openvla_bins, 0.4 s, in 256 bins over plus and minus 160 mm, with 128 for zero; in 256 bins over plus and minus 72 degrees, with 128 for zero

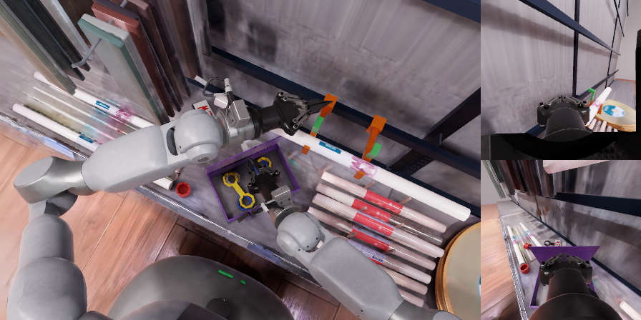R 26 1 1138, -37 -57 74, 90 -41 13, 7. L 190 -124 877, 92 -27 27, 34 90 -28, 0. Camera 1291, 0 -29 -96

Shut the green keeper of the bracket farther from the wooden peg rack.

127 165 158 120 128 118 92 119 147 131 128 128 128 0
